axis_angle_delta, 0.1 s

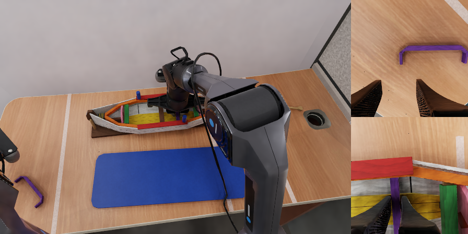R 402 -53 31, 20 -2 -98, -11 -99 0, 13. L 235 417 55, 0 1 -100, -75 -67 -1, 42. Camera -31 6 646, 56 -7 -83, -12 -99 0

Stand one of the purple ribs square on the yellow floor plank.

right position: 0.0 -0.1 0.1; rotation: -0.86 0.08 0.50 0.1; gripper: 2.2
left position: 0.0 0.0 0.0; gripper: 4.2
